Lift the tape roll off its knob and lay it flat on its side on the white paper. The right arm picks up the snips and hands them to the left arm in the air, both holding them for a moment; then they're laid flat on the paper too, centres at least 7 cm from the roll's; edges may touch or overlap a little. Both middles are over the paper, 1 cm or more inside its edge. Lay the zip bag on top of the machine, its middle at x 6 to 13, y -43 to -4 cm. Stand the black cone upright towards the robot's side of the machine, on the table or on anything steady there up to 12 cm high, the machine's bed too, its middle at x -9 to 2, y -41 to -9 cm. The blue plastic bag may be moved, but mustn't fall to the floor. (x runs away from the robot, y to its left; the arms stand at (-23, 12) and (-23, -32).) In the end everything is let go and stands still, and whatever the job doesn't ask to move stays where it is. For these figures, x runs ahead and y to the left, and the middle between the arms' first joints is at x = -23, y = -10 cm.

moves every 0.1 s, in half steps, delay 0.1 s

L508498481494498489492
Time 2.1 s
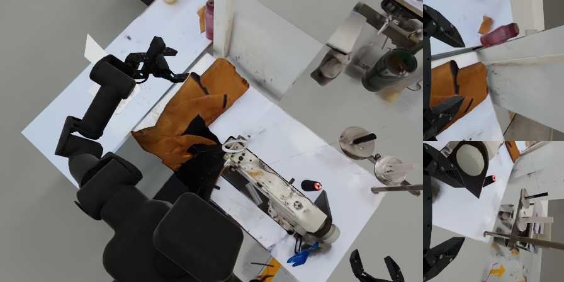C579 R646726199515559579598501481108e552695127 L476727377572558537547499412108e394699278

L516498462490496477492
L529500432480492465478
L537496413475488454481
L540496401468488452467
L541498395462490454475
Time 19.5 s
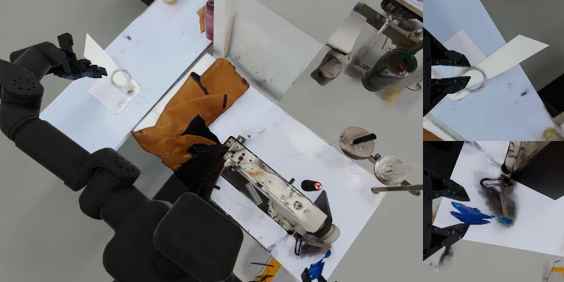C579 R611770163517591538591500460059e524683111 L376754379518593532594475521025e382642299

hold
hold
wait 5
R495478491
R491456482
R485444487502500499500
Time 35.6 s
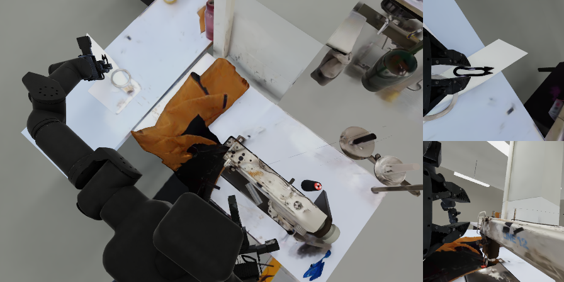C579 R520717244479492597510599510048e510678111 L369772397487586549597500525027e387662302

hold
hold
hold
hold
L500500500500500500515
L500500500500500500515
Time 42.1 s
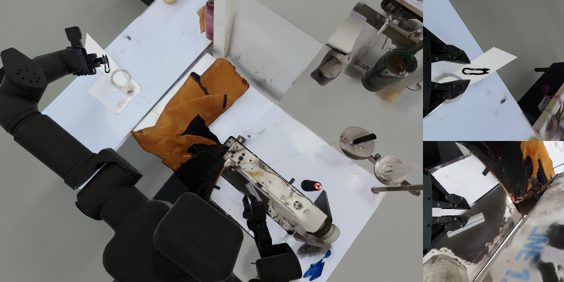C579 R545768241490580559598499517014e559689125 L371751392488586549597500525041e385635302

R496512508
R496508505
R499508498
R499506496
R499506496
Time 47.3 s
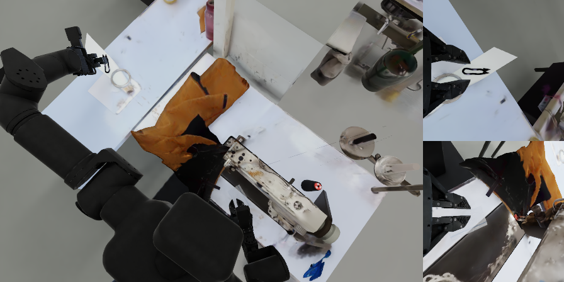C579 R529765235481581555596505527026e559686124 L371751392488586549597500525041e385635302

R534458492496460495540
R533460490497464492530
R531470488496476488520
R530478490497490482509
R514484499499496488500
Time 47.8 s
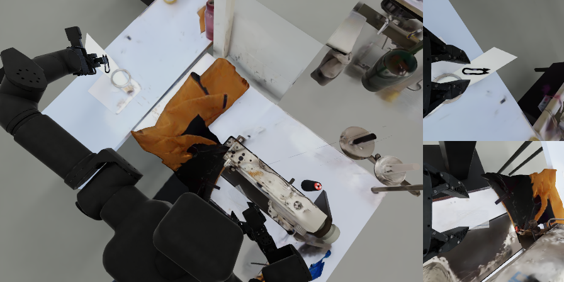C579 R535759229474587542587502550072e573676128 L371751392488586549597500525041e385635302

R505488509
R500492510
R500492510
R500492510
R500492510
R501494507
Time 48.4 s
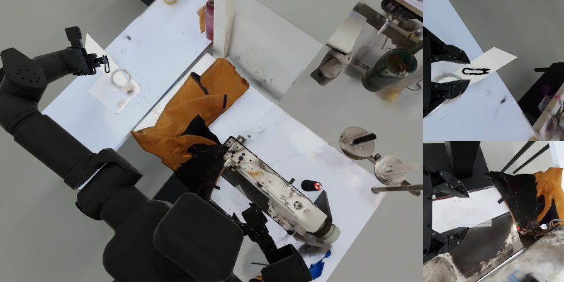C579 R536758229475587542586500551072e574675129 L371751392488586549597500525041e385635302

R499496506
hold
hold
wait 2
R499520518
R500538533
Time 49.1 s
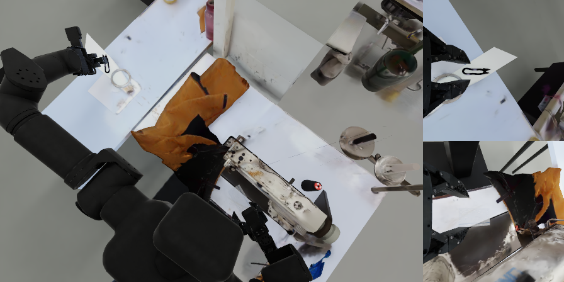C579 R536759231475587543586499551072e574677130 L371751392488586549597500525041e385635302

R498538537
R500520523
R497518515
R494524512
R490524510
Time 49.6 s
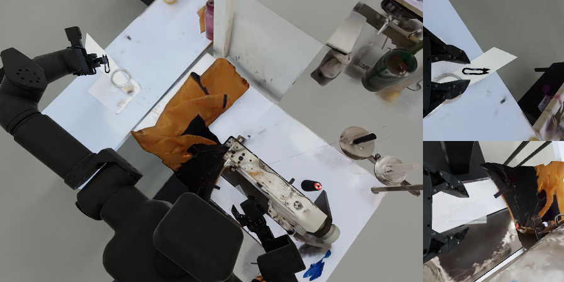C579 R535766237475587543586499551072e572686134 L371751392488586549597500525041e385635302

R493518511
R496514508
R498514507
R496512505
R495512506
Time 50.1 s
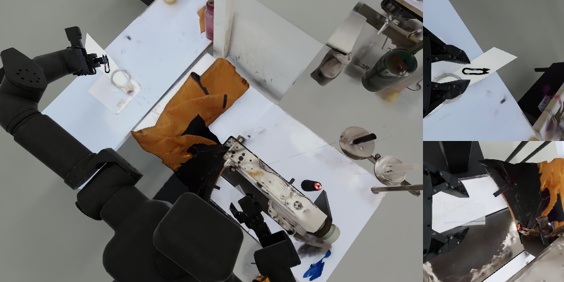C579 R534770239475587543586500551072e570689136 L371751392488586549597500525041e385635302

R495512506
R496510505
R498504501500498500494
R500500500500498500494
R502500499500500500489
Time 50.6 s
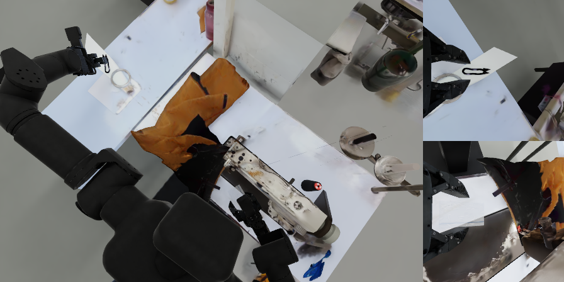C579 R533772240475587543586500551068e570691137 L371751392488586549597500525041e385635302

R502502499500500500489
R502502499500500500489
R503502498500500500489
R503502498500500500489
R503504498499502498494
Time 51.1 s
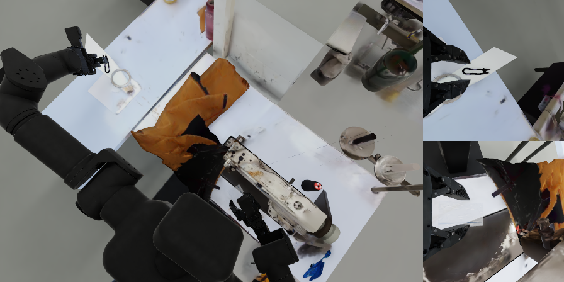C579 R533771240474586543586500552060e570691137 L371751392488586549597500525041e385635302

R503504498499502498494
R503502498500500500494
R503502498500500500504
R503504498
R503504498
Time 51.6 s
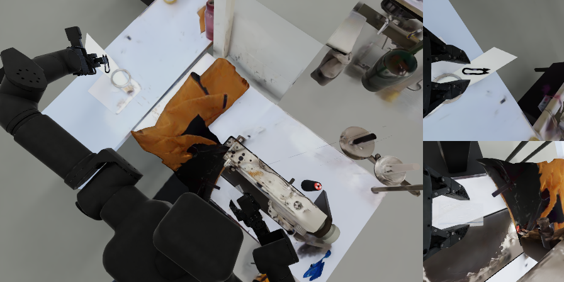C579 R533771240474586544586500551060e571688136 L371751392488586549597500525041e385635302

R503502498
R502502499
R502504499
R503502498
R503502498
R502502499
hold
R502502499
R502502499
R510488480
R518474461
R523446442
R525430430500498503500
R516416449494498505500
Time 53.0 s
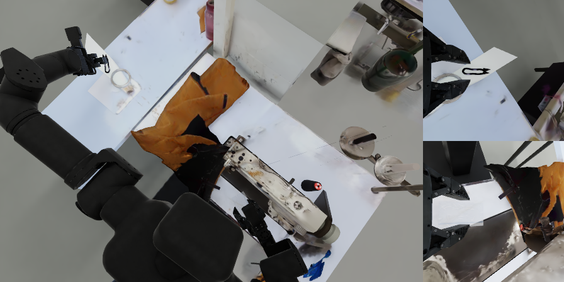C579 R539763229474587543587501550060e575677132 L371751392488586549597500525041e385635302

R504408472488498507500
R491386507486498511500
R486374528483498513500
R485352552485498517500e538602617
R478332560485494519500e574536658
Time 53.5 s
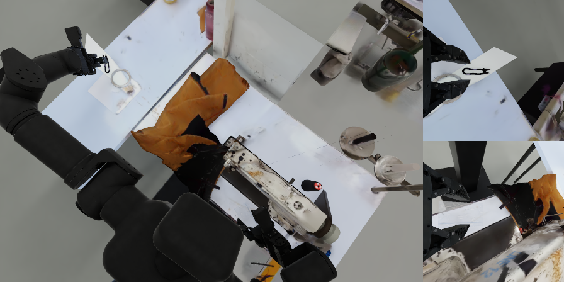C579 R537742224466590528587519545060e585665137 L371751392488586549597500525041e385635302

R486314564486490518500e592468672
R496298564487486515500e592418672
R531312570495484504500e574410642
R561330576506484495500e557408610
R599372585525486480500e531432547
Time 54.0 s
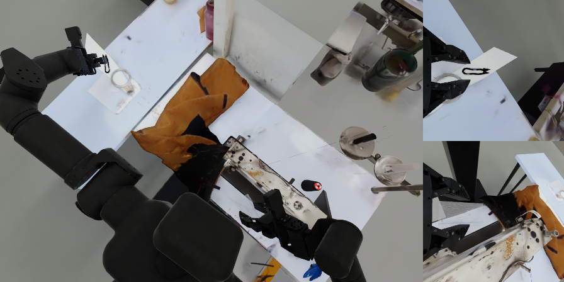C579 R539717234457588520583530547060e594665154 L371751392488586549597500525041e385635302

R620424587541488471500e500470474
R599476563536492475500
R580506544531490478500e476468410
R551524524519492485500e479468427
R520542500505494494500e488482461
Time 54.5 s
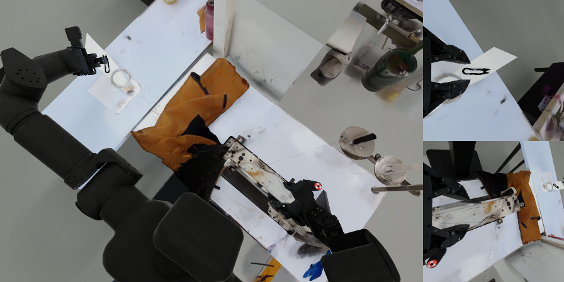C579 R563710251473587542583499556060e594658151 L371751392488586549597500525041e385635302

R495538496
R490528497
R493514501500498503514
R493504501500498503514
R491498502501498502511
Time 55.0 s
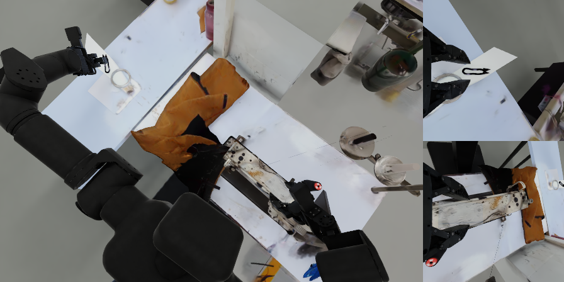C579 R563716250472587541583500556069e593656147 L371751392488586549597500525041e385635302

R491498502
R491498502
R491498502
R496498501
R496498501
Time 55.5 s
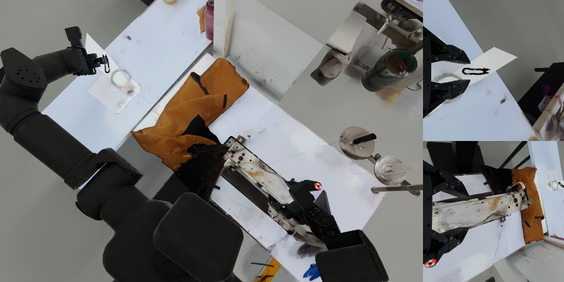C579 R563716250472587541582500557073e593656147 L371751392488586549597500525041e385635302

hold
hold
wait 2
R500476500
R500452500
R519438511502502499500
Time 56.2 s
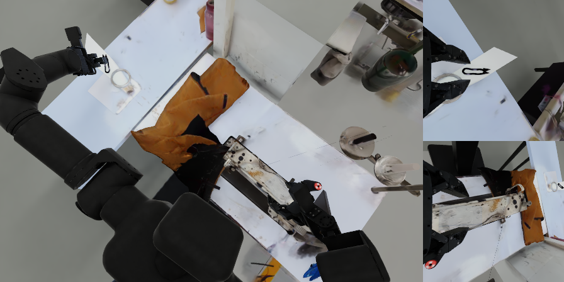C579 R562712249471587540582501557073e593656148 L371751392488586549597500525041e385635302

R534440514500502500500
R570456525497508502496
R598474533495512504500
R614490530494516505494
R622496530491516505494
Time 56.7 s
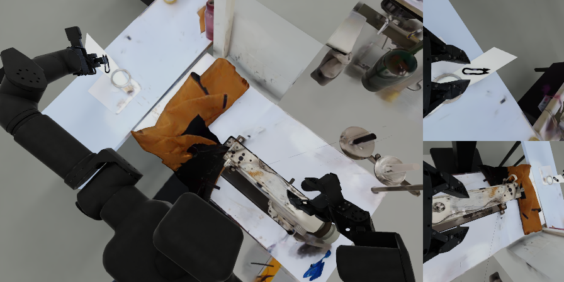C579 R581703255472588539586505550069e596655153 L371751392488586549597500525041e385635302

R612522517488518501493
R600542506488518497495
R578574483484518492500
R561596471482520486500
R540602464483516488500
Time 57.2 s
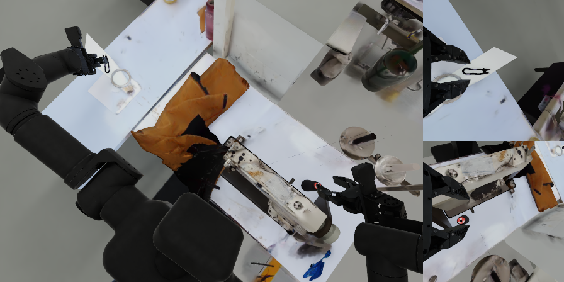C579 R606716254485593532594503534062e597657158 L371751392488586549597500525041e385635302

R527594464485514491500
R520572470489510493500
R511554479491508495500
R505528491495504496500
R498510497
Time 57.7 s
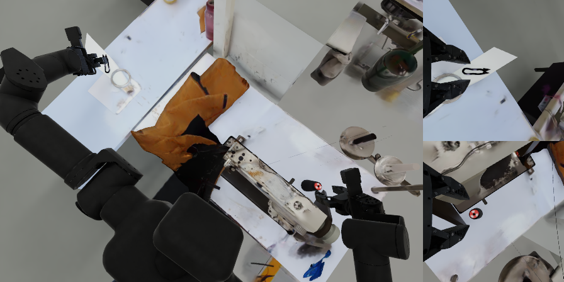C579 R612731248494597525597500526062e596662158 L371751392488586549597500525041e385635302

hold
hold
R499530508
R498554514
R491560512
R494536505
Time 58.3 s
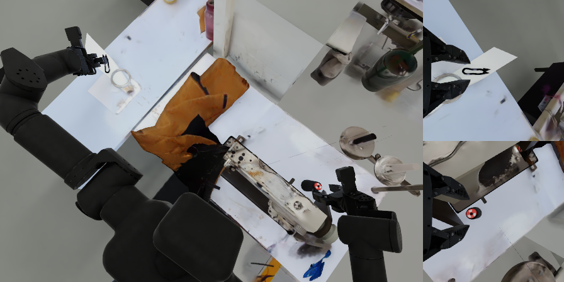C579 R612739250494597525597499526062e595665160 L371751392488586549597500525041e385635302

R496528505
R498528507
R495532506
R496526505
R497520502
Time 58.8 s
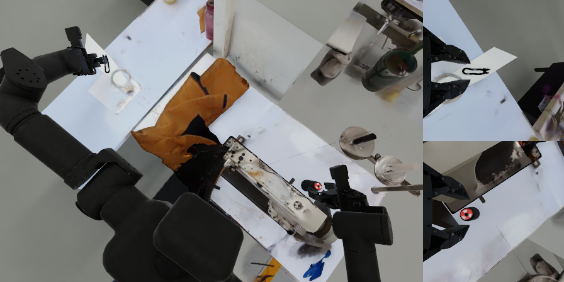C579 R611745252494597525597499526062e595668162 L371751392488586549597500525041e385635302

R497516502
R498516504
R498516504
R497516502
R498514501
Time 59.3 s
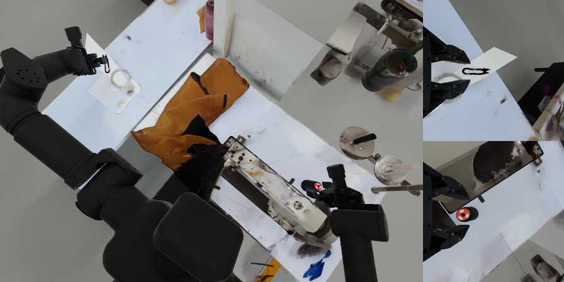C579 R611749253494597525597499526062e595670163 L371751392488586549597500525041e385635302

R498508501500500500461
R500504500500500500461
R498502501500500500470e504492502
R498500501500500500487
R500500497498500501486
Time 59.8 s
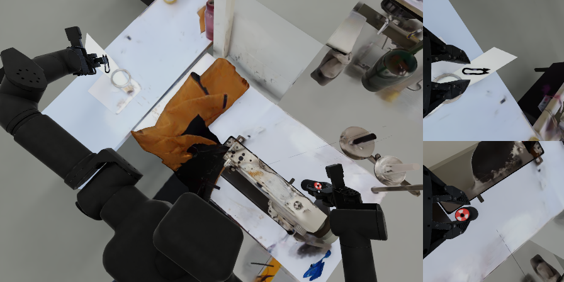C579 R610750253494597525597499526038e595670163 L371751392488586549597500525041e385635302

R500502497498500501486
hold
hold
hold
hold
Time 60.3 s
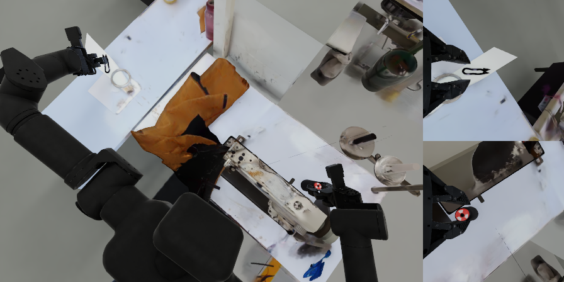C579 R610750253494597525597500526038e595669163 L371751392488586549597500525041e385635302

R508478497
R514456495
R516416498507500499490
R508390501510500500490
R489374506518500501490
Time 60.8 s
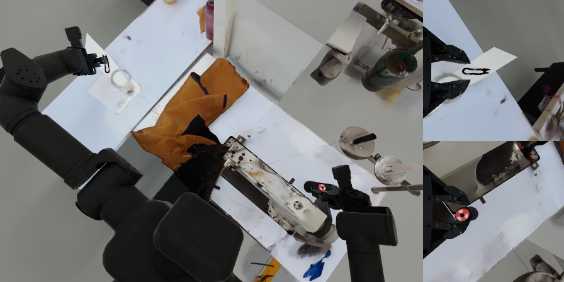C579 R612737251492596526597501526038e595664159 L371751392488586549597500525041e385635302

R468370514526498500490
R459374512527500502490
R453378511527500502490
R446382506525498503490
R440386501522498503490
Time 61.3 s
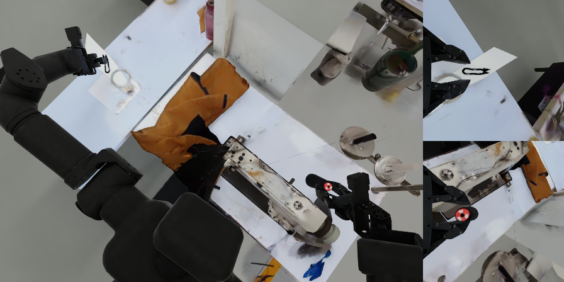C579 R599707254487588547596500526038e594654149 L371751392488586549597500525041e385635302

R426400489520500503490
R414412480515500503490
R406436469505498504490
R399452461501498504490
R393472456496496505490
